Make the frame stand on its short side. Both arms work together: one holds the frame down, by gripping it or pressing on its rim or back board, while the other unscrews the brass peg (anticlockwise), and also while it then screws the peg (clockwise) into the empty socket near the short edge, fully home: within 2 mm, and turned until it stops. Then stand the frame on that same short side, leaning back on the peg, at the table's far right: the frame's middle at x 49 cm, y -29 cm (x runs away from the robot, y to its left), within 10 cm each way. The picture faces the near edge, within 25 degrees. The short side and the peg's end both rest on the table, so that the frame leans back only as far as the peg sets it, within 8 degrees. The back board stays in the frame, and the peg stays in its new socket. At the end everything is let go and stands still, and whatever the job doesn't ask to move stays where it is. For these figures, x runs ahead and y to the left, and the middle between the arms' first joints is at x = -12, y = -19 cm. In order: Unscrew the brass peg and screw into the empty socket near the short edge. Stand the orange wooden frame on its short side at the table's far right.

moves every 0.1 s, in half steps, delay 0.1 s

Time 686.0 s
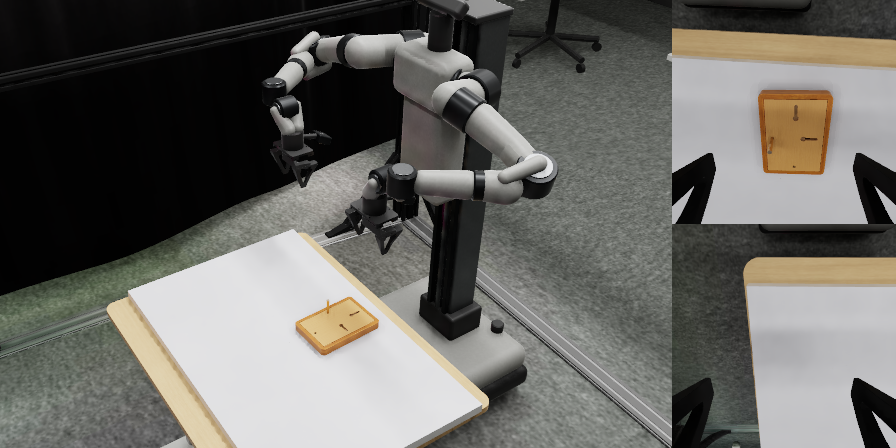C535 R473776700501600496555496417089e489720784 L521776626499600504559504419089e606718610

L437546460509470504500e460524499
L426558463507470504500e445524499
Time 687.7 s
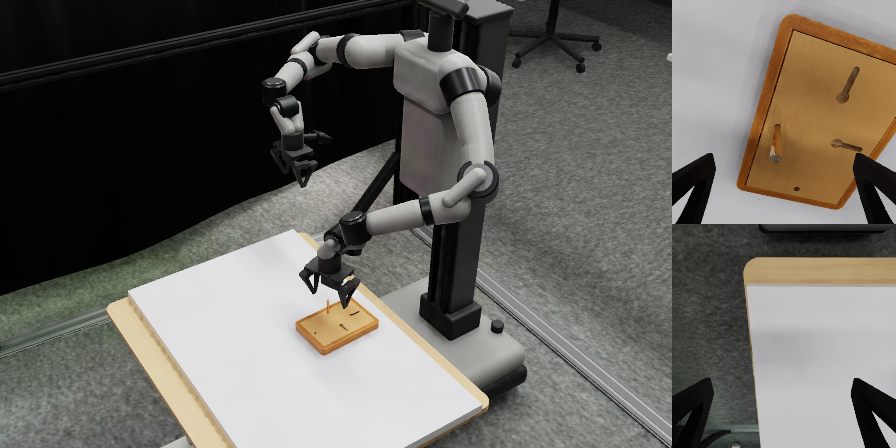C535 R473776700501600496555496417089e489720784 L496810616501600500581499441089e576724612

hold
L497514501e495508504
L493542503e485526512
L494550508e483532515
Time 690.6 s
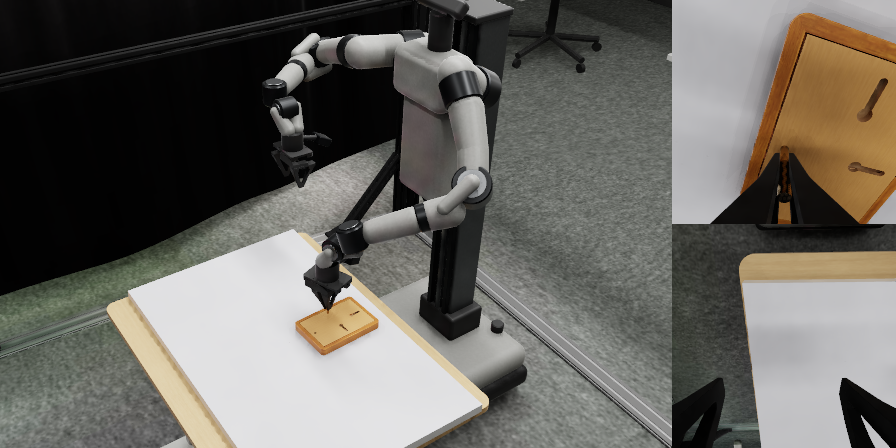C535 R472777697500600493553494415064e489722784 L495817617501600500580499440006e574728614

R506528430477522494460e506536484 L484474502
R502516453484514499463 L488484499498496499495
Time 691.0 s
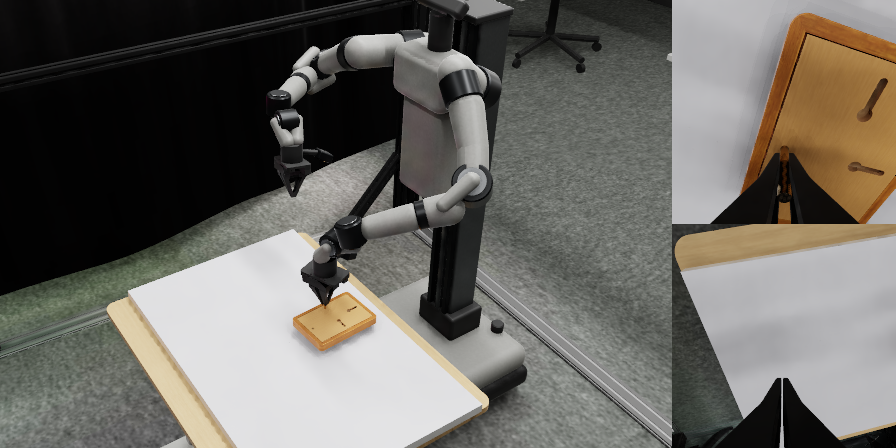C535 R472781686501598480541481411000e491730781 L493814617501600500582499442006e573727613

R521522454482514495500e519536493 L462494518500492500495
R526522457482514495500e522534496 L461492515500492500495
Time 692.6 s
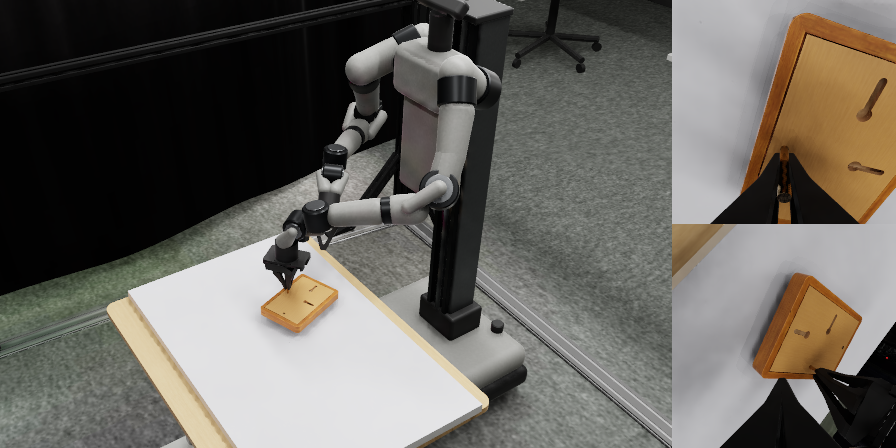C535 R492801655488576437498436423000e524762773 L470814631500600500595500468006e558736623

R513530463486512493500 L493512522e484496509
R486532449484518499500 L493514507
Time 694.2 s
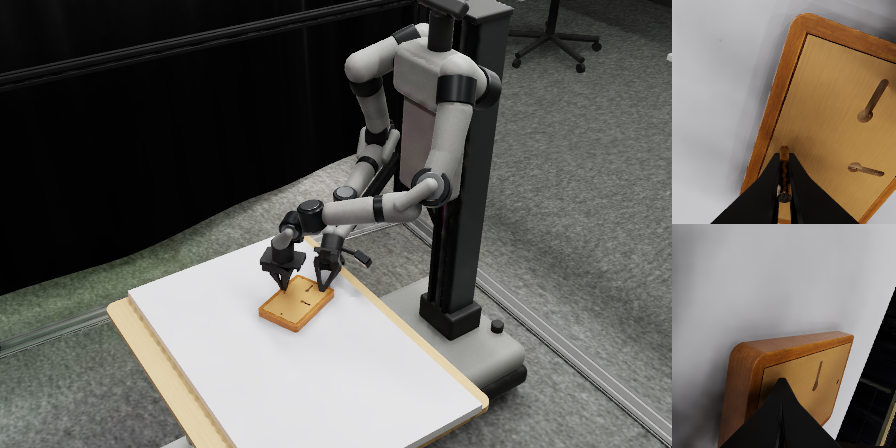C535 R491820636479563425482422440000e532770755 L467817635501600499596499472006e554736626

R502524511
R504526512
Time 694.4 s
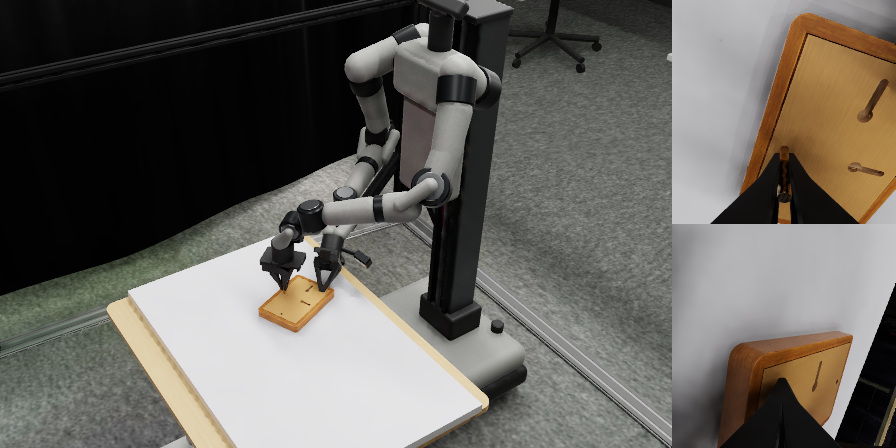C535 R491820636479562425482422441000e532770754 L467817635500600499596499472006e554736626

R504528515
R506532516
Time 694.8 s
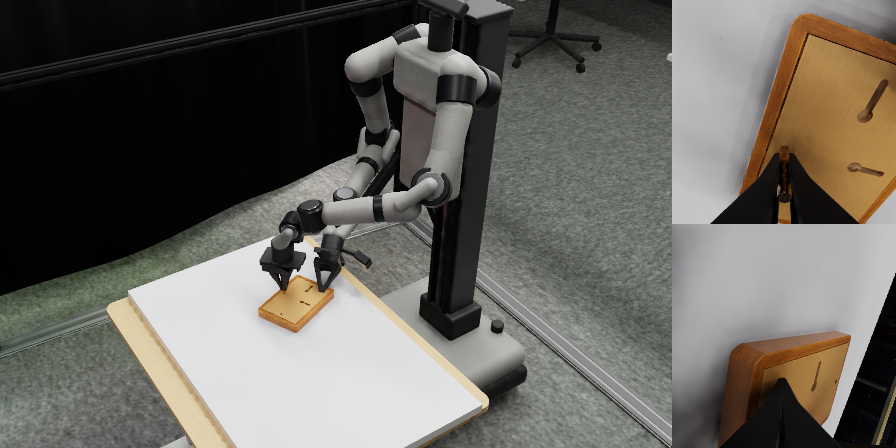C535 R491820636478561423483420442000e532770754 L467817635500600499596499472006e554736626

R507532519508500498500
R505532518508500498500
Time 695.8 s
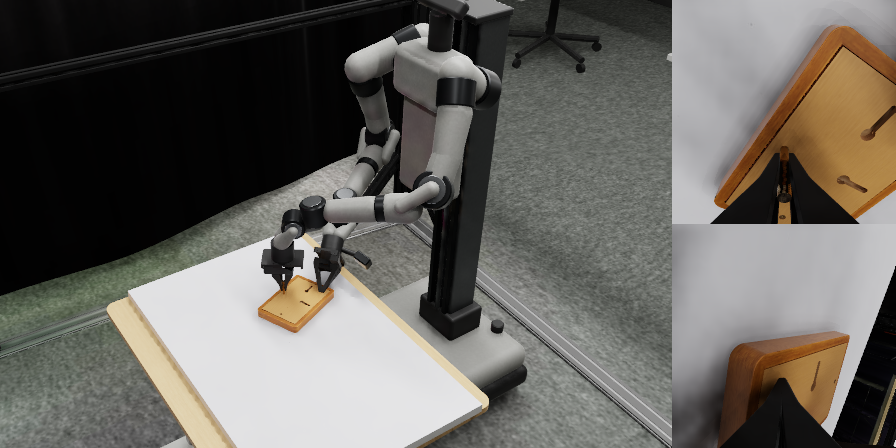C535 R491820636478560423483420442000e532770754 L467817635500600499600500507006e555740628

R507532519509500497500 L502496504501394498495
R507530519509500497500 L501498506503394499495
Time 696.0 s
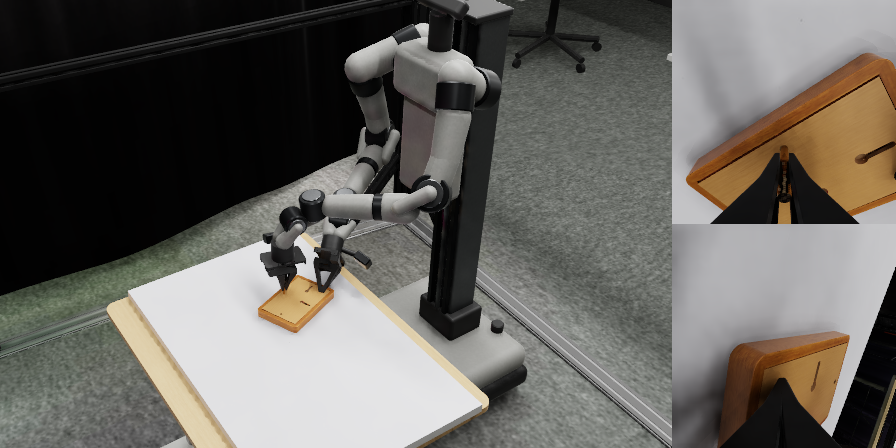C535 R491820636478560423483420442000e532770754 L467817635500600499590501544006e554743632

R507530519509500497500 L498498506503404499495e453510548
R505532521509500497500 L498496506503412499495e450502549
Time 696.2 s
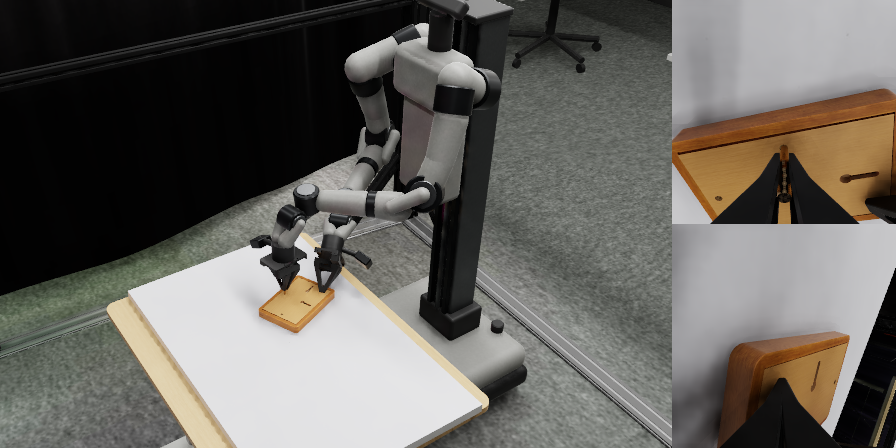C535 R492820636479560423484420442000e532770754 L468817634500600499567501574006e550746637

R504532519509502497500 L498488503503450499495
R504532519508502498500 L498484503503486499495
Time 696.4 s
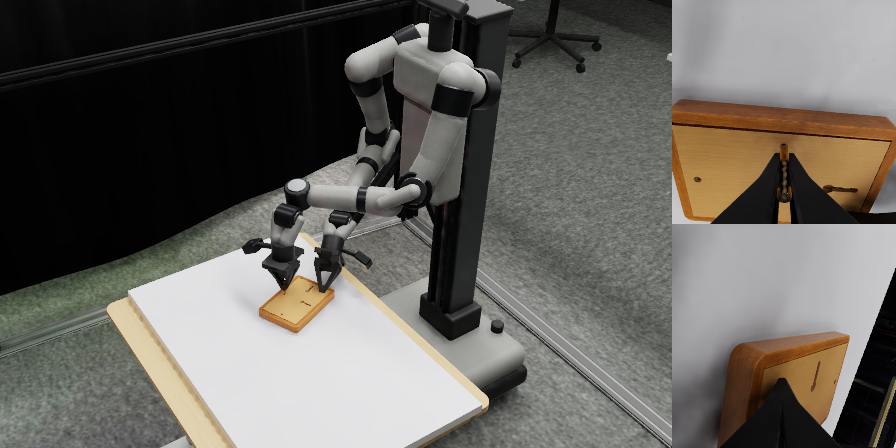C535 R492820636479560423484420442000e532770754 L468816634500600499545501589006e546746640

R507532519509500497500 L498472503
R507532519509500497500 L499462502
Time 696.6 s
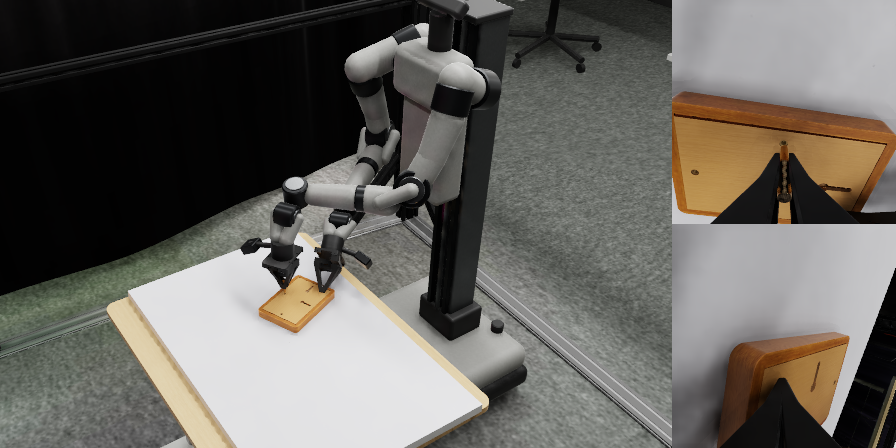C535 R492820636479560423484420442000e532770754 L468815635501600499543500590006e545745641

R505532521509500497500 L498464489
R504530519508502498500 L498472467499502502495
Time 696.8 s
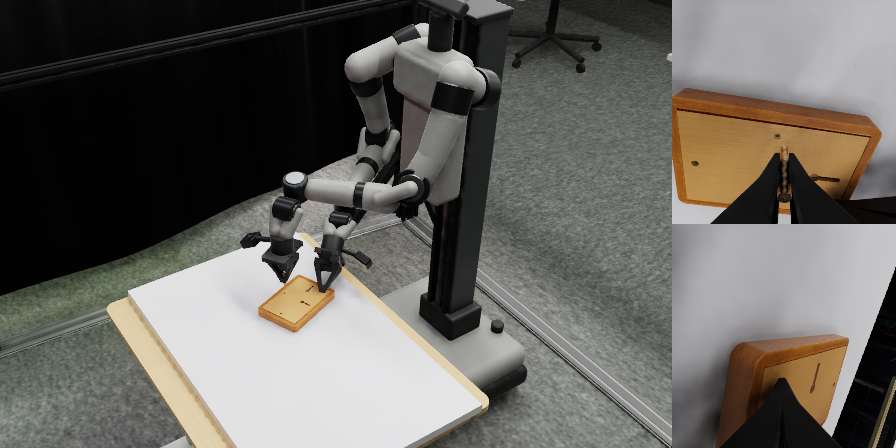C535 R491820636479560423484420442000e532770754 L467812636501600501543499590006e545744639

R504532519508502498500 L501486445
R507532519509500497500 L501496438500504500495
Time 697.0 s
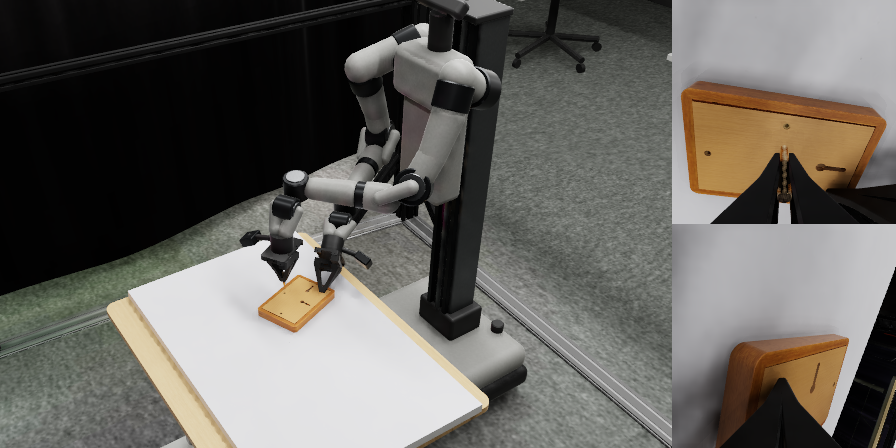C535 R491820636479560423484420442000e532770754 L467810633500600500544499590006e545742637

R507530519509500497500 L499498451e505484479
R507532519509500497500 L502500458498502499495e503484481
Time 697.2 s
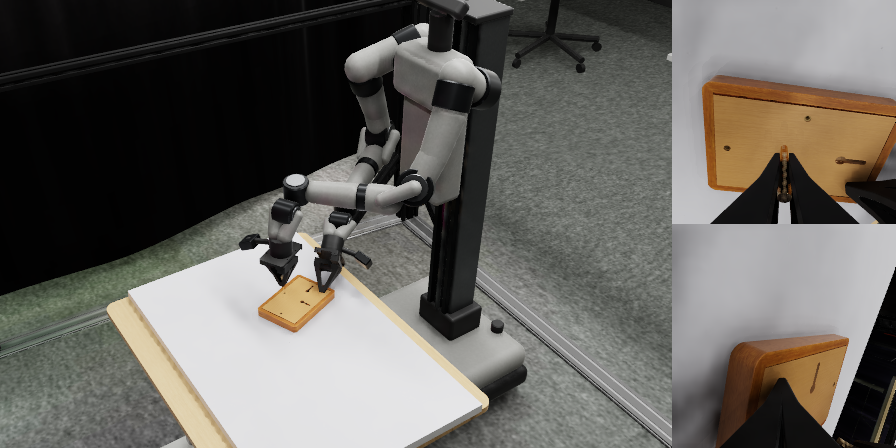C535 R491820636479560423484420442000e532770754 L467810629501600502546498589006e546742636

R505532521509500497500 L497496455496504502495
R504532519508502498500 L497496455
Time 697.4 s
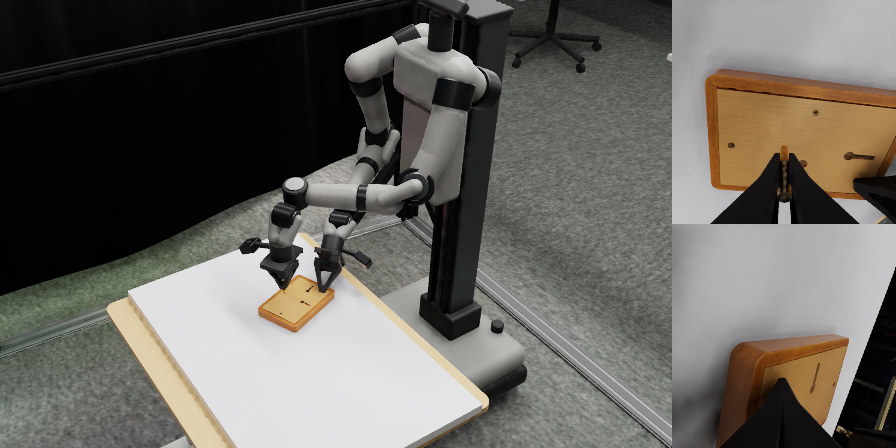C535 R491820636479560423484420442000e532770754 L468811627501600503546497589006e546740635

R504532519508502498500 L499496456496500502495
R507532519509500497500 L500498468
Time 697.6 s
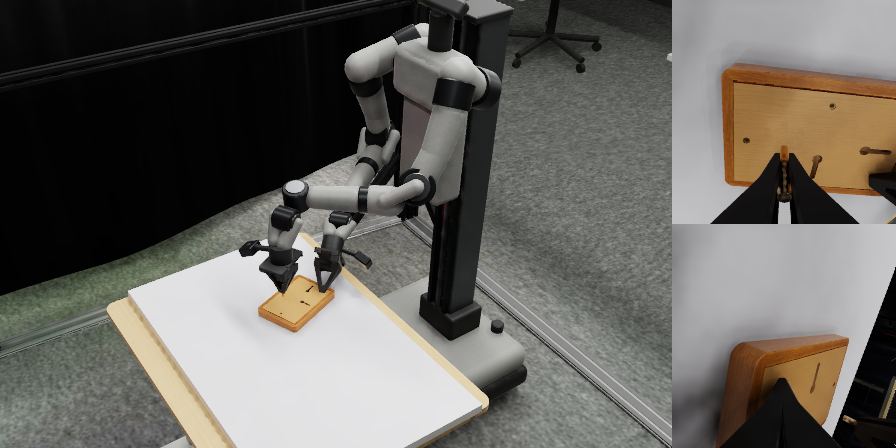C535 R491820636479560423484420442000e532770754 L467811623501600502548498588006e547740634

R507532519509500497500 L497494472
R507530519509500497500 L499496473
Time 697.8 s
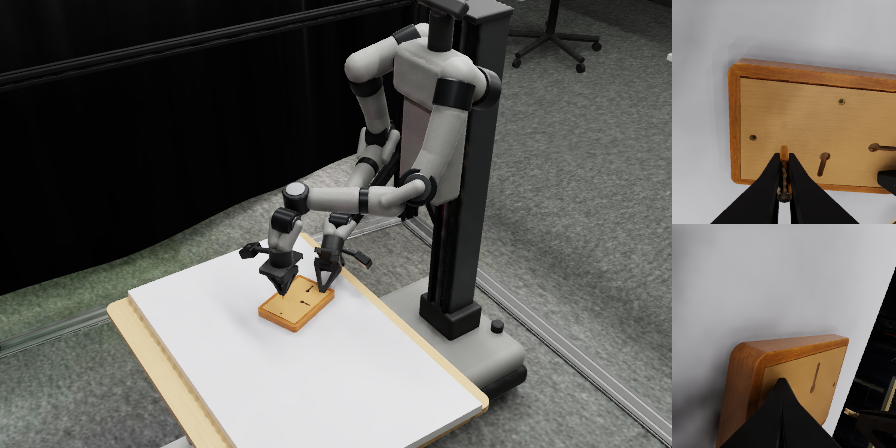C535 R491820636479560423484420442000e532770754 L467811622501600502549498587006e547740633

R505532521509500497500 L499496473497500501495
R504532519509500497500 L498496474e497484491
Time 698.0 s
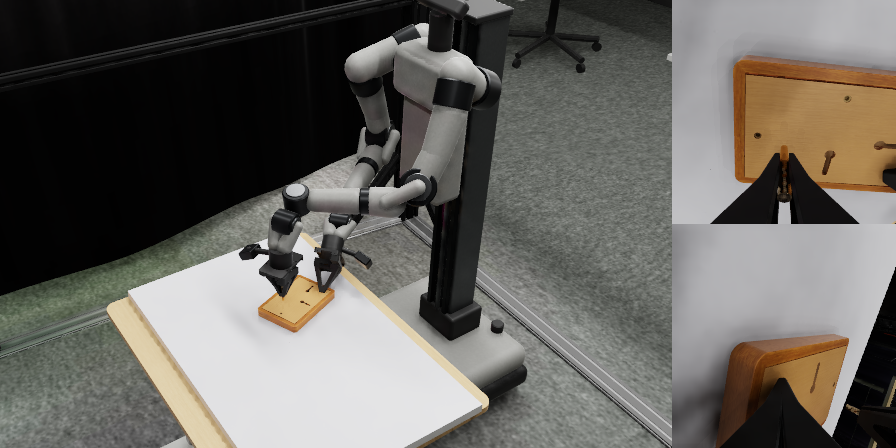C535 R491820636479560423484420442000e532770754 L468811621501600502549498587006e547740633

R504532519508502498500 L498494474e498484489
R504532519508502498500 L497492472
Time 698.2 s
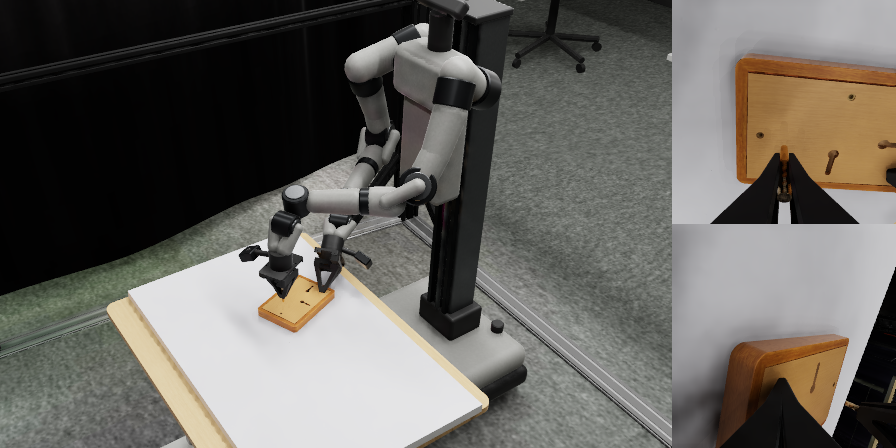C535 R491820636479560423484420442000e532770754 L468811620501600502549497587006e547739632

R507530519509500497500 L496494478
R507530519509500497500 L498496482
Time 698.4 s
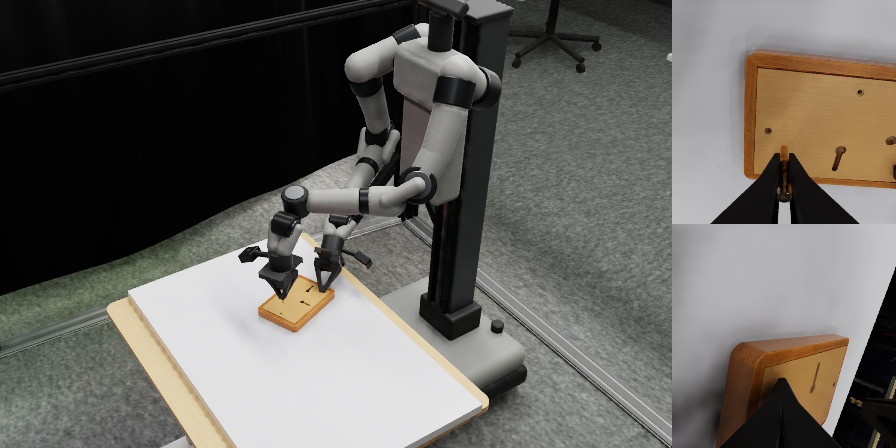C535 R491820636479560423484420442000e532770754 L468811618501600502549498587006e546738632

R507532519509500497500 L496494485
R505532521509500497500 L495492487
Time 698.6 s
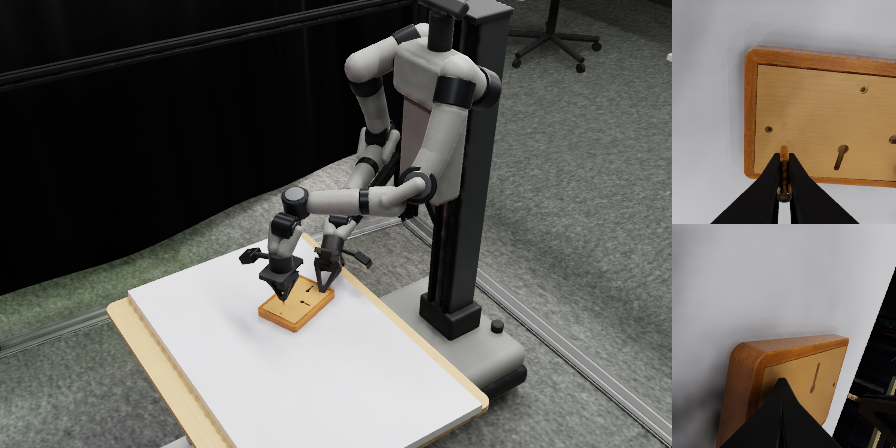C535 R491820636479560423484420442000e532770754 L468812618502600502549498587006e546738632

R504532519509502497500 L495492487
R504530519508502498500 L496492488
R507530519509500497500 L495492487
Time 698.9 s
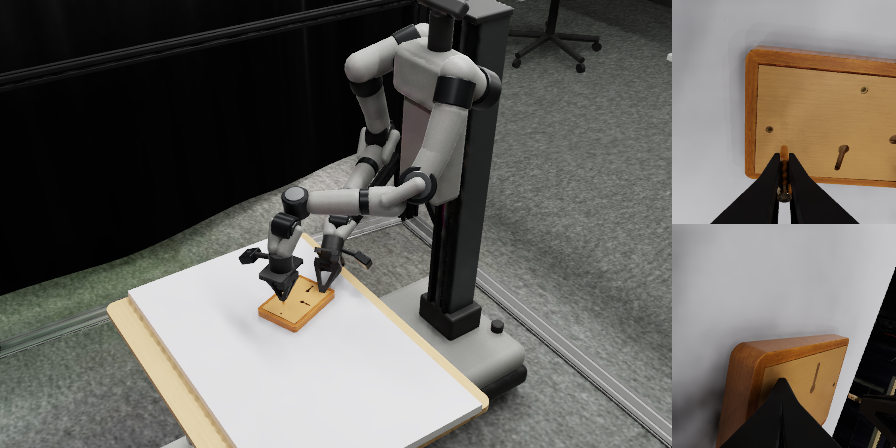C535 R491820636479560423484420442000e532770754 L468812618501600502549498587006e546738632

R507532519509500497500 L497494491
R507532519509500497500 L497496493
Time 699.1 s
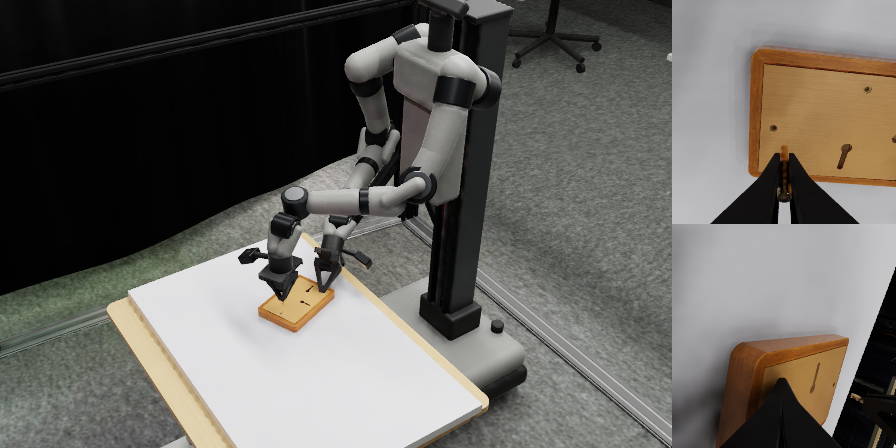C535 R491820636479560423484420442000e532770754 L467811617501600501549498587006e546738632

R504530519509500497500
R504530519509502497500
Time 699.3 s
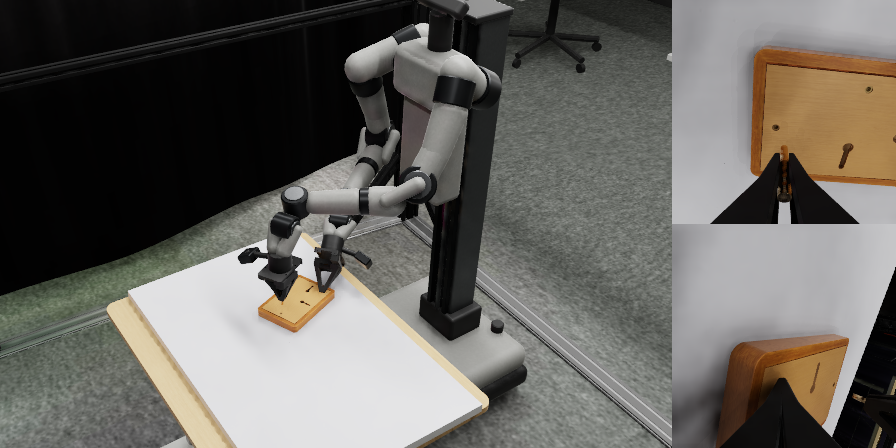C535 R491820636479560423484420442000e532770754 L467811617501600501549499587006e546738632

R504532519508502498500 L499502497500504500495
R507530519508500498500 L499506497
R507530519509500497500 L502508494498504499495
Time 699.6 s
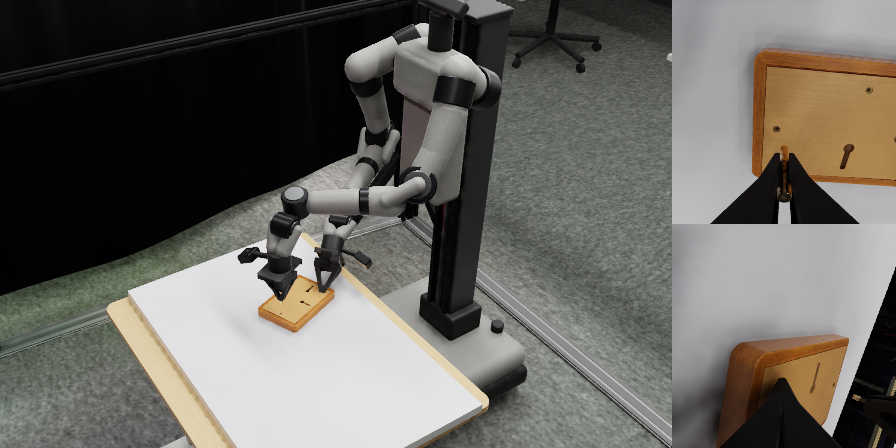C535 R491820636479560423484420442000e532770754 L467811617500600501550499587006e546738632

R507532519509500497500 L502512497
R507532519509500497500 L499512502
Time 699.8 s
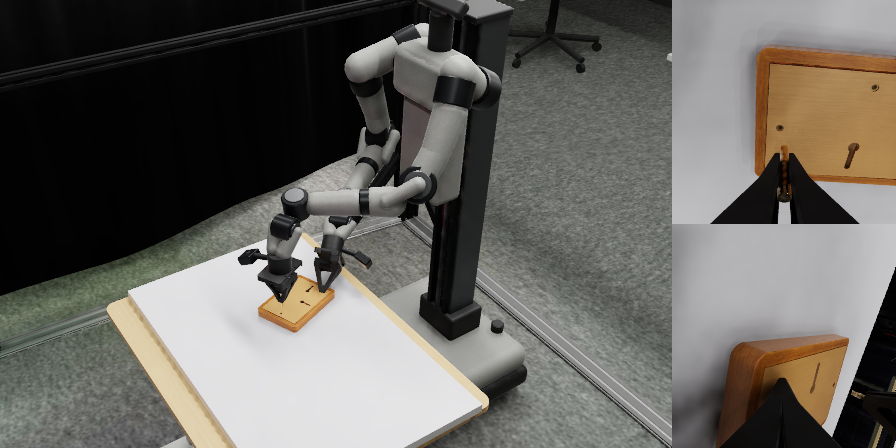C535 R491820636479560423484420442000e532770754 L467812616501600501551499586006e546738631

R504532519509500497500 L498512503
R504532519509502497500 L499512504
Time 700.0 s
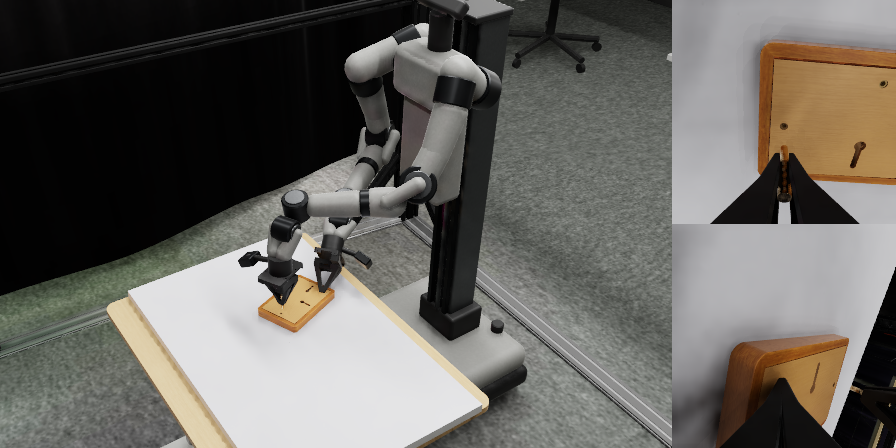C535 R491820636479560423484420442000e532770754 L467812615501600500551499586006e546738631

R504532519508502498500 L497512508
R507532519509500497500 L500514507
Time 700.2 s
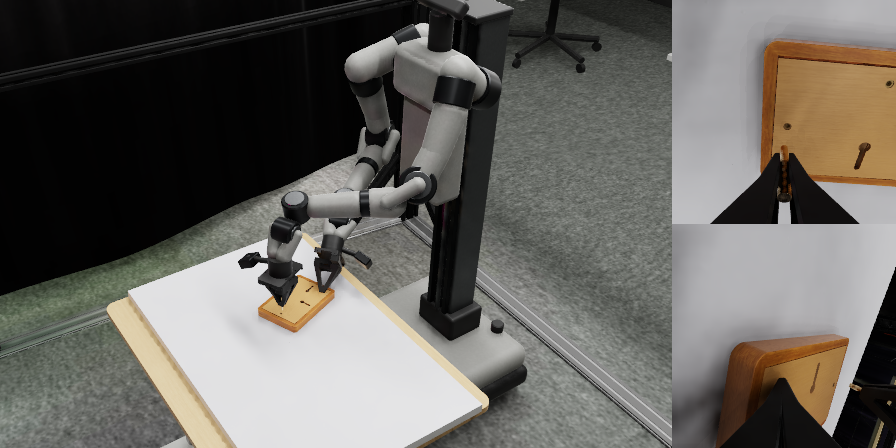C535 R491820636479560423483420442000e532770754 L467813614501600500551500586006e546738632

R507530519509500497500 L501516506
R505532521509500497500 L503516502
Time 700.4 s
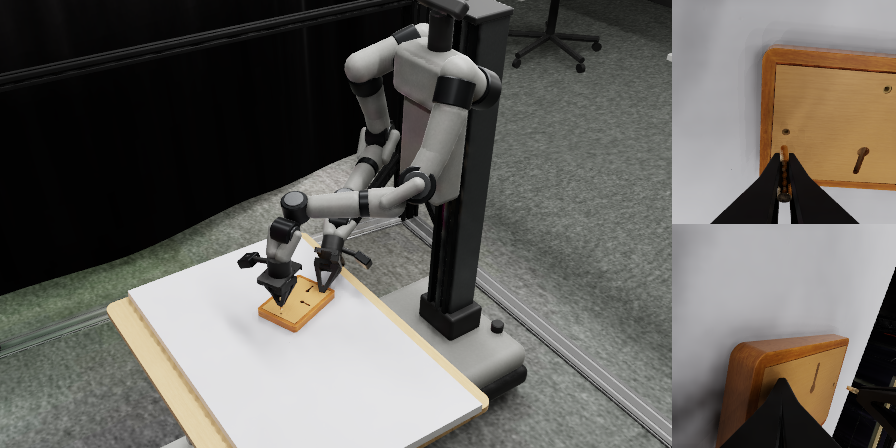C535 R491820636479560423484420442000e532770754 L467813615500600500551500586006e546738632

R504532519509500497500 L504516501
R504530519508502498500 L502514501
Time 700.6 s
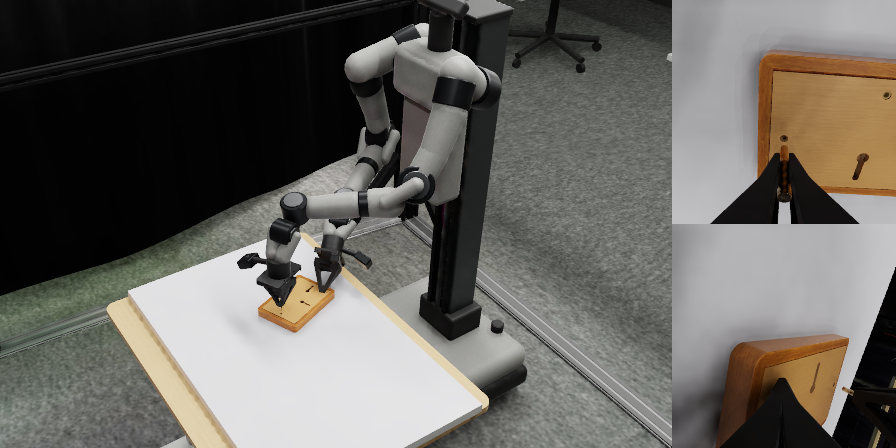C535 R491820636479560423484420442000e532770754 L466814615500600500551500586006e545739633

R504532519508502498500 L500516500
R507532519509500497500 L499512502
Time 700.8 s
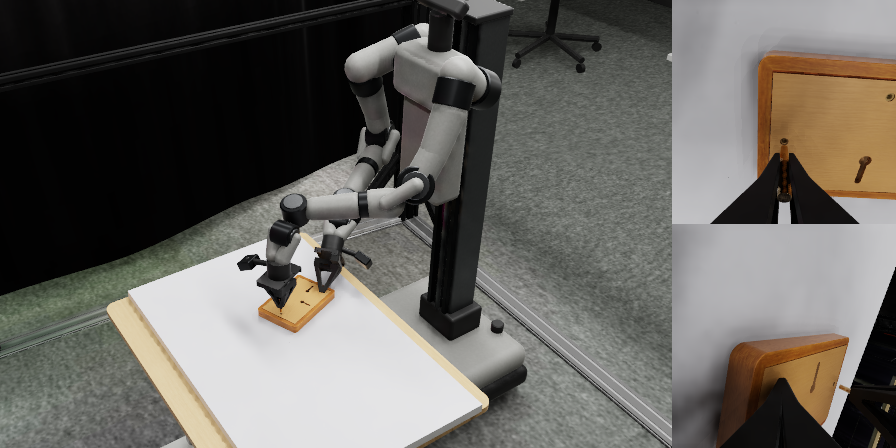C535 R492820636479560423483420442000e532770754 L466816615500600501551499586006e545739633

R507532519509500497500 L499510502
R505532521509500497500 L497508501
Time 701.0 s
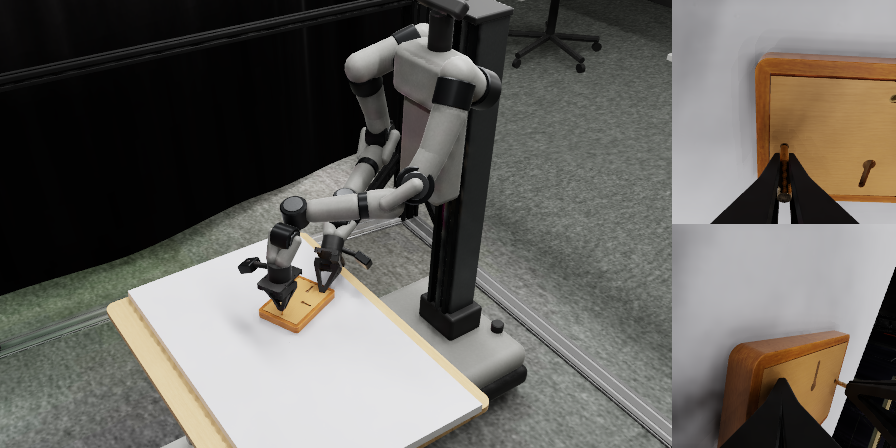C535 R492820636479560423483420442000e532770754 L467817615501600500551499586006e545739634

R505532521509500497500 L497508501
R505532521509500497500 L500500500500500500495
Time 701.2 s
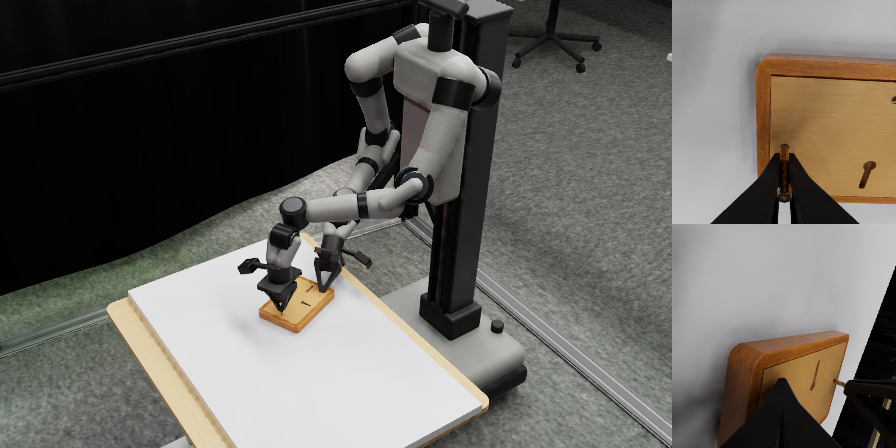C535 R491820635479560423483420442000e532770754 L467817614501600501551499586006e545739634

R505532521511502498500
R504532519510502499500
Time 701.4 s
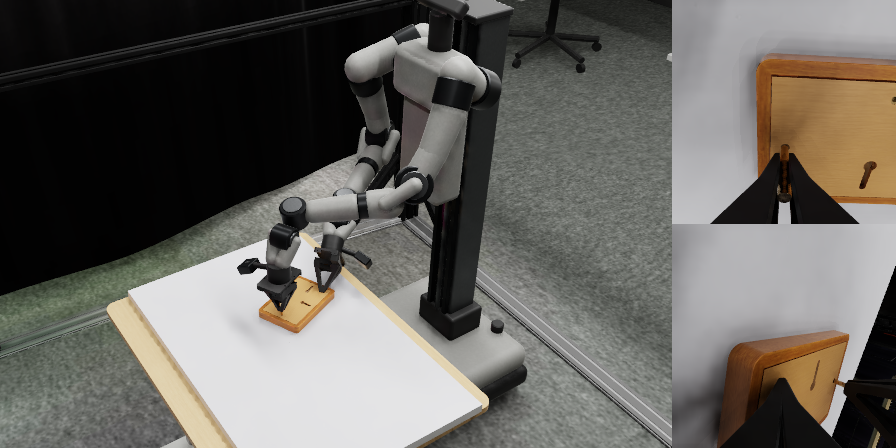C535 R491820635479560423483420442000e532770754 L467817614501600501551499586006e544739634

R505532521509500497500 L497500505
R507532519509500497500 L497504505
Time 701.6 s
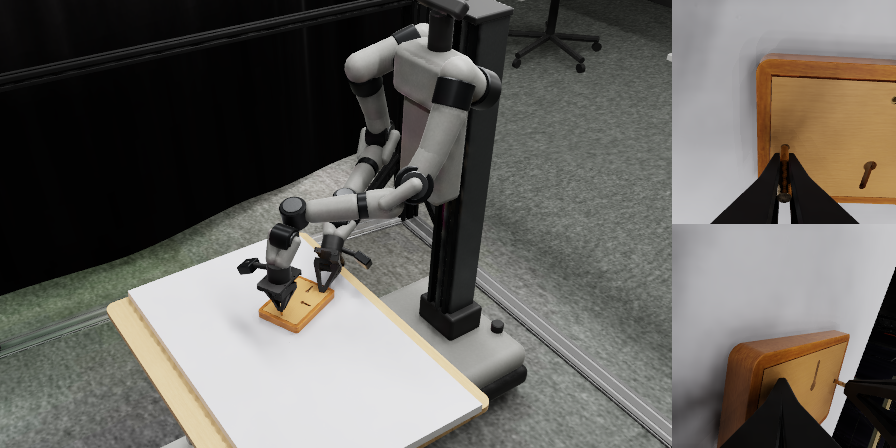C535 R491820636479560423484420442000e532770754 L467817614501600501551499586006e544739634

R507532519509500497500 L498508503
R505532521508500498500 L500508500499516502495
R505532521509500497500 L500506500499532502495
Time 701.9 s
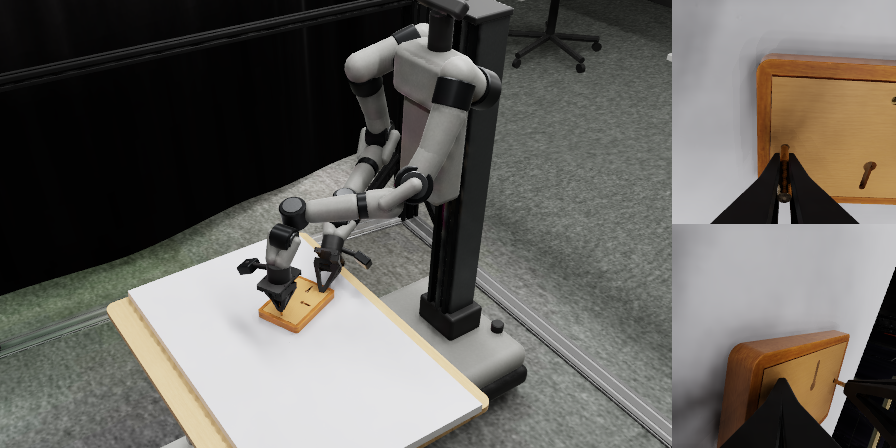C535 R491820636478560423484420442000e532770754 L466817615501600501552499585006e545739634

R508532520509500497500 L504506501500556500495
R508532520509500497500 L507506497500572500495
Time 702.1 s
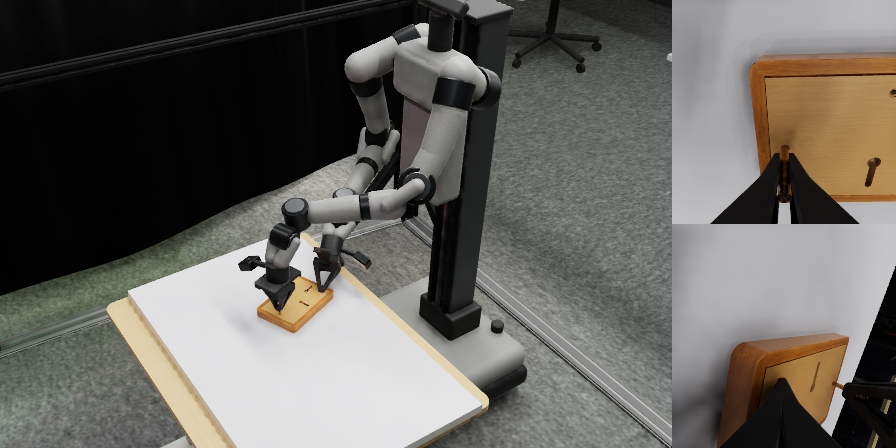C535 R491820636478560423484420442000e532770754 L465817615500600501560500580006e546739633

R509532518509500497500 L508504496498580499495
R509532518509500497500 L508504496498584499495
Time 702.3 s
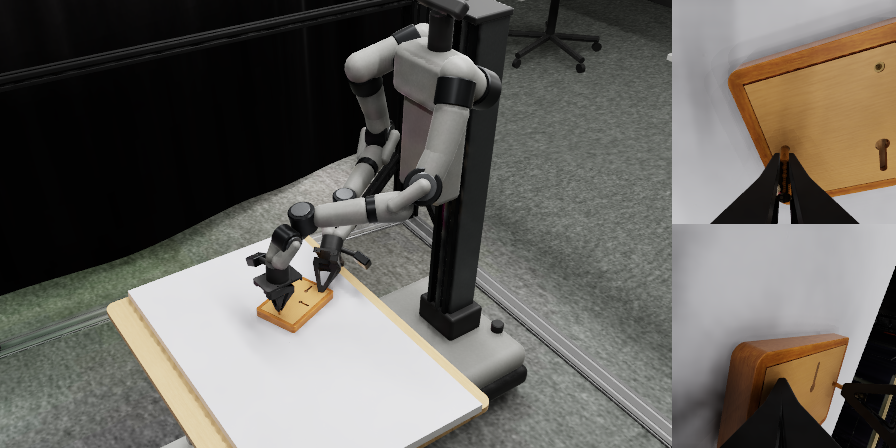C535 R491820636478560423484420442000e532770754 L465818615499600501583500556006e550737629

R511532519509500497500 L507504497499588497495
R511532519509500497500 L507504497498588499495
